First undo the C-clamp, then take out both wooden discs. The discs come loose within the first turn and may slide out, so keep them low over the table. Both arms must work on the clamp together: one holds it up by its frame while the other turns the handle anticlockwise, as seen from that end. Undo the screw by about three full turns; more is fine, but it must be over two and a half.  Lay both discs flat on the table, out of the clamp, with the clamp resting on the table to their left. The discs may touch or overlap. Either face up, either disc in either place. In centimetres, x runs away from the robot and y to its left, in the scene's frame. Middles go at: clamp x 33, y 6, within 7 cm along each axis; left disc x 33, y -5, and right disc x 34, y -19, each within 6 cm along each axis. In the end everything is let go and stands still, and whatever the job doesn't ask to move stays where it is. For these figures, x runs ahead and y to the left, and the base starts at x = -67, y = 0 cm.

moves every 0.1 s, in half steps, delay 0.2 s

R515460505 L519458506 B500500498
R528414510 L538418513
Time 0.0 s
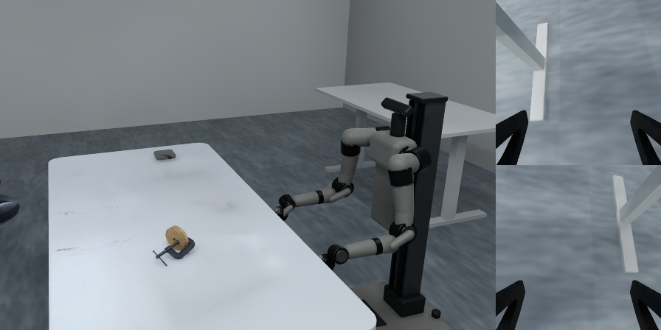C520 R503784779427568490467479592089e618729805 L547780642433564462471524593089e657728691

R531392515 L547398510
R536402518 L557410507
R538408513 L550410508501502496500
R533404509 L538402506503504497500
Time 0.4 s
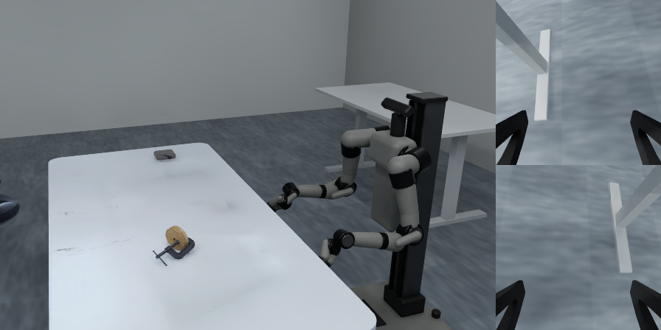C520 R508766780427567489467479592089e622729810 L553762645432563463471523593089e663729689

R523398501499494497500 L521396501508510496500e498482468
R515396492496488494500 L508390503512516496500
R505390485496484494500 L499380496511516498500
R499380478495484496500 L497378495509516497500
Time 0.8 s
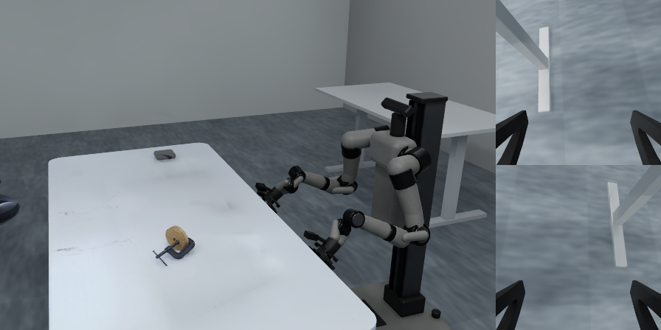C520 R516749782430570487465481592089e622728814 L560743647433568469475519595089e666727684

R501384479494484494500 L497382495510516495500
R500382481494484494500 L497378495509518497500
R500382481495484496500 L497376495509518497500
R501382492497486495500 L504382480506512494500
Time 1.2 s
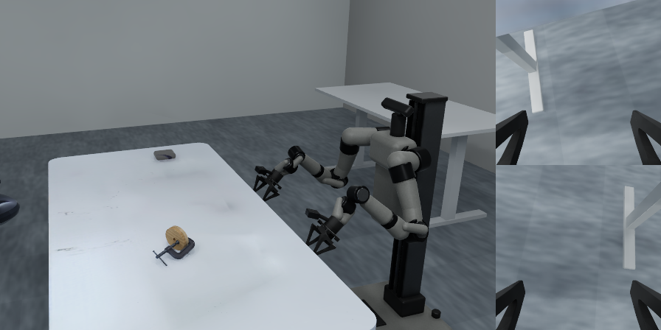C520 R517727777436573476454489588089e611720818 L560720647432572484488510599089e660715671

R501378492498486493500e453386539 L504386480506512494500
R499374491498488493500 L503384484508512494500
R503376491497484495500 L499398489512522496500
R504418493501494496500 L501440492507516498500e546362463
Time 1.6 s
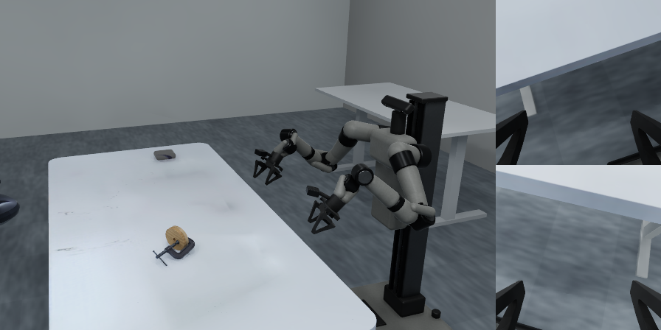C520 R518707773444575464443497582089e601703826 L560698646434575497499503600089e660693657

R506420494501496496500 L503454484505516497500e551358469
R520422486503488492500 L499468489508522496500
R523416487509482492500 L499464478507522498500
R520416490509482497500 L495464484506520500500
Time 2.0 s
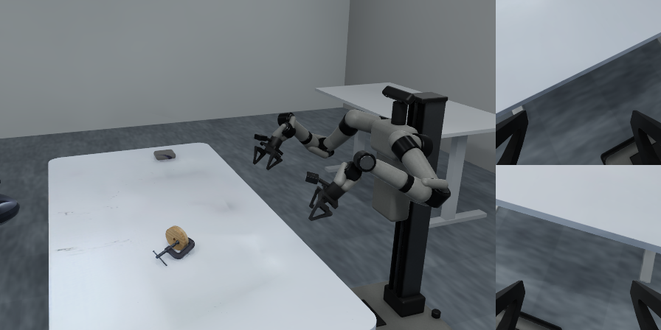C520 R520690771450576458437501578089e597685829 L559688646436576513515496599089e666668650

R522424492509482497500 L494468485506522500500
R528432491510480495500e489392532 L494472487508524503500
R527436490509480497500e497396528 L492470487506520502500
R514452496506488500500 L495478490504512501500
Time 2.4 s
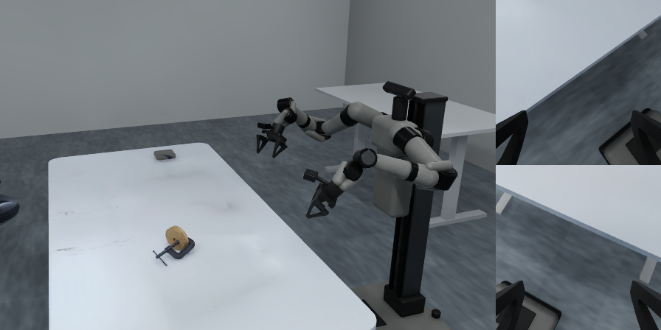C520 R525676768460581456426501568089e593667834 L558683644440575528531490594089e668653648

R509462497504492501500 L496478494503510503500
R512470496503490497500e506440513 L495484496504512501500
R514474496505490497500e509430516 L496486494504510501500
R506462502503494503500 L494484498505510504500
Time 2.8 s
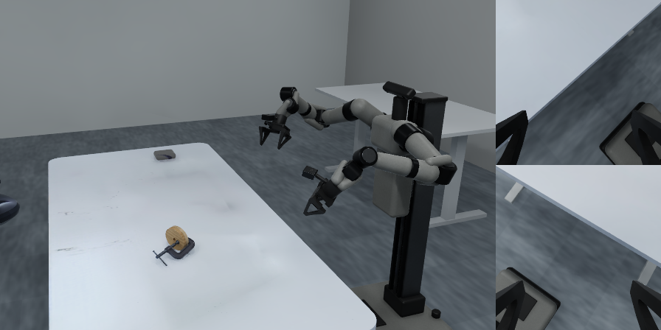C520 R529667766467583454420501560089e593653838 L557681643443574536540487591089e667648648

R504470499504494501500 L497486497504508501500
R508484496503494499500e510450508 L497492497502506501500
R507484498503496499500e516446510 L496490499502506501500
R503478503504498501500 L498490499504506501500
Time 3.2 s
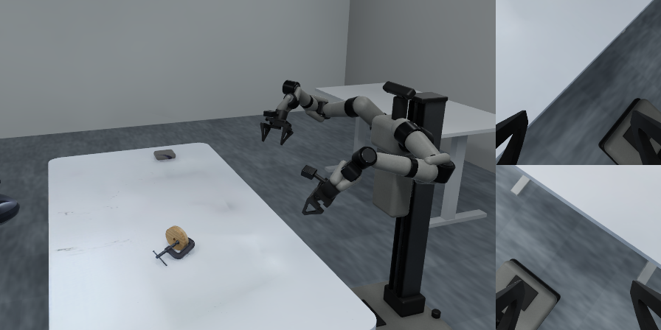C520 R531663765470584455417500555089e594644839 L557679642445573541546485588089e665647648

R503476497501496503500 L499488497504504501500
R505486497e513458504 L499490497502504501500
R504492499e513462504 L499492497
R500488506 L498494499
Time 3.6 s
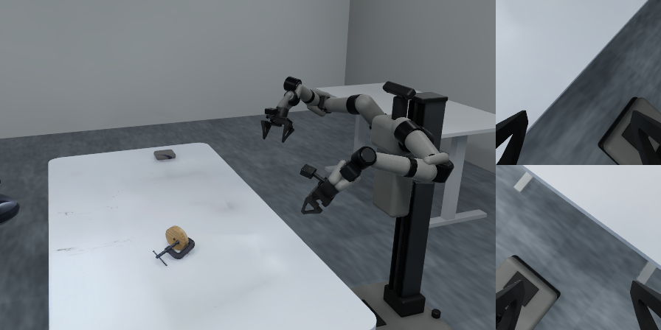C520 R532660765472585455415500553089e596637840 L556678642446572544548484586089e664647648

R500490500 L500496500
R501494498 L500496500
R501494498 L500496500
R500494500 L501496498
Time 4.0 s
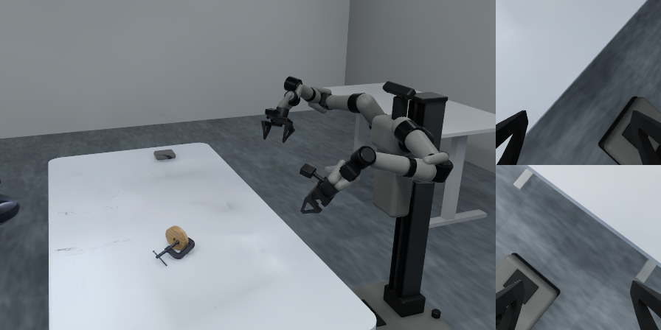C520 R533660765472585456415500553089e597634841 L556678642447572544549484586089e664647648

R500496500 L500496500
hold
hold
hold
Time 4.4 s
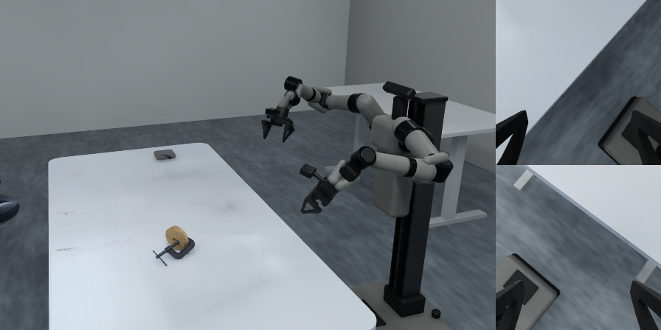C520 R533660765472585455415500553089e597634841 L556678642447572544549484585089e664647648

hold
B505501500
B510502500
B514503500
B517504500
B518504500
B519504500
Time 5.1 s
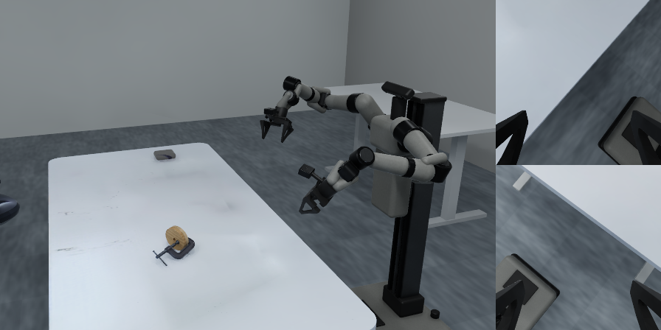C520 R531660765471585455415500553089e595633840 L554678641447572544549484585089e662647648

B519504500
B519504500
B519504500
B518505500
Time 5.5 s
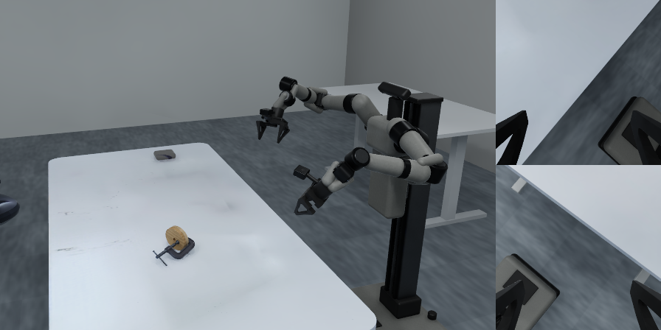C520 R526660762471585455415500553089e591633838 L550678639447572544549484585089e658647645

B518505500
B518505500
B519504500
B519504500
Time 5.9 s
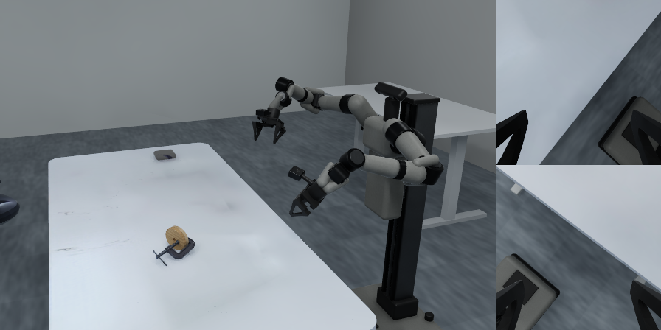C520 R522660760471585455415500553089e587633835 L546678636447572544549484585089e653647643

B519504500
B519504500
B518504500
B518505500
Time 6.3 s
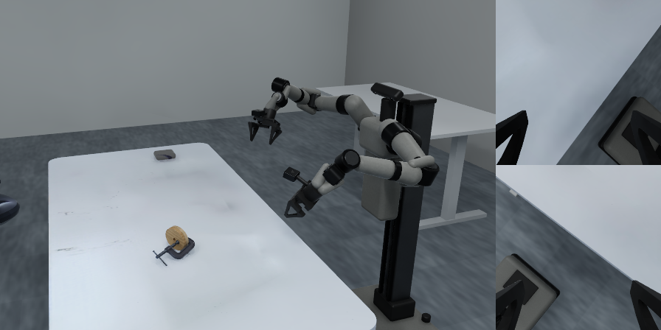C520 R518660757472585455415500553089e583633833 L541678634447572544549484585089e649647640

B518505500
B519505500
B519504500
B519504500
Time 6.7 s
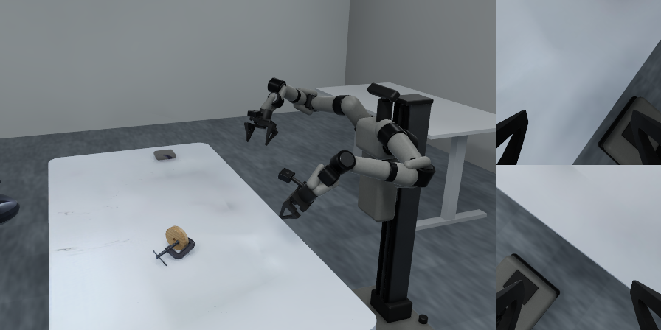C520 R514660755472585455415500553089e579633831 L537678631447572544549484585089e645647638

B519504500
B518504500
B518505500
B518505500
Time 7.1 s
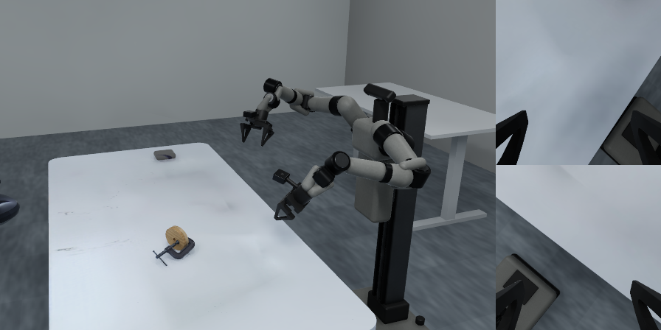C520 R510660753472585455415500553089e574633828 L533678629447572544549484585089e641647636

B519505500
B519504500
B519504500
B519504500
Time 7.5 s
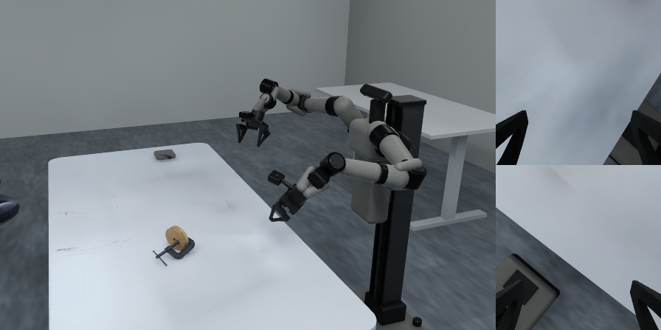C520 R505660750472585455415500553089e570633826 L529678627447572544549484585089e637647633

B519504500
B519504500
B518505500
B518505500
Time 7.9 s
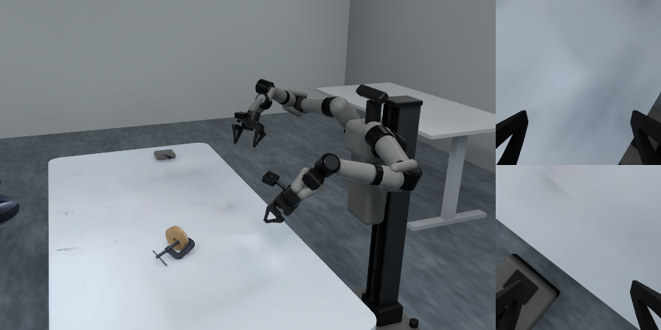C520 R501660748472585455415500553089e566633823 L524678624447572544549484585089e632647631

B518505500
B519504500
B519504500
B519504500
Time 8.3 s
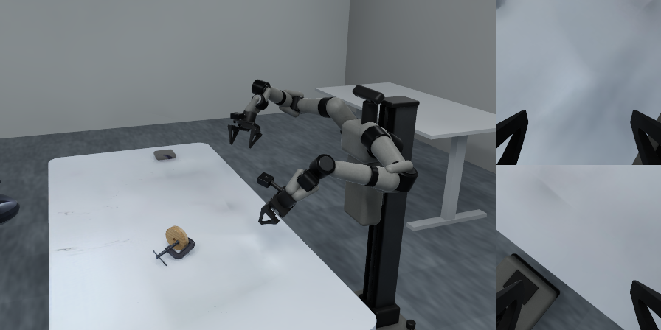C520 R497660745472585455415500553089e562633821 L520678622447572544549484585089e628647628

B519504500
B518505500
B518505500
B518505500
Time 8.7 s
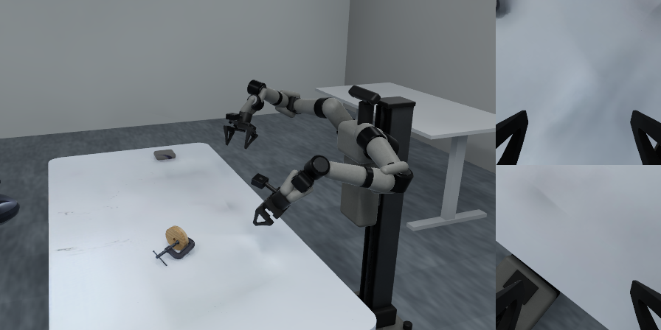C520 R493660743472585455415500553089e557633818 L516678619447572544549484585089e624647626

B519504500
B519504500
B519504500
B519504500
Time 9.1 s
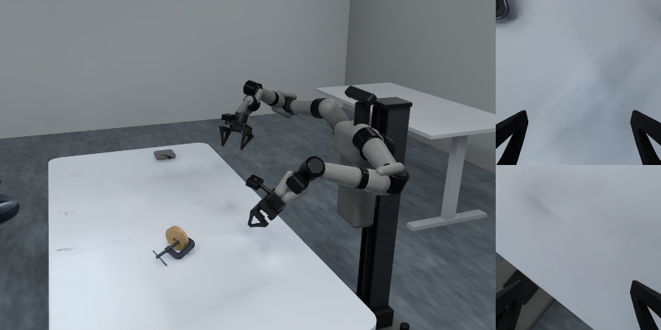C520 R488660740472585455415500553089e553633816 L512678617447572544549484585089e620647623

B518504500
B518504500
B518505500
B519505500
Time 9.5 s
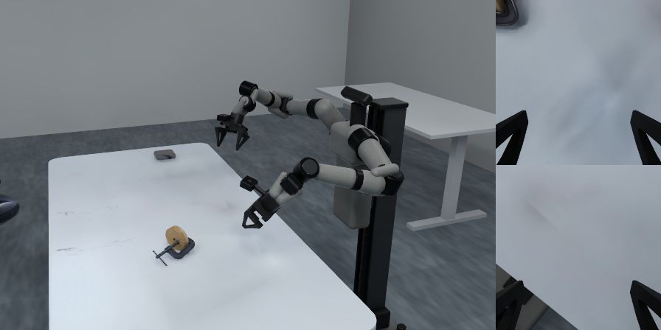C520 R484660738472585455415500553089e549633814 L508678615447572544549484585089e615647621

B519505500
B519504500
B519504500
B518504500
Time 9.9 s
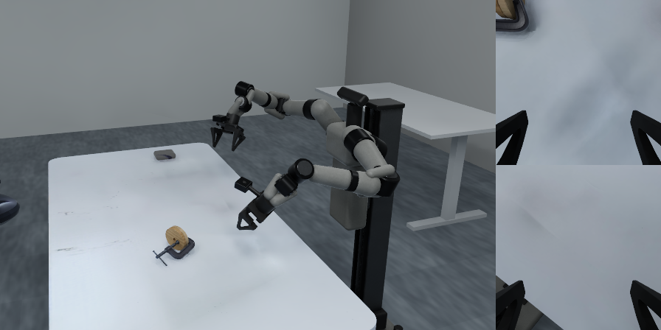C520 R480660736472585455415500553089e545633811 L503678612447572544549484585089e611647619

B518504500
B518505500
B519505500
B519505500
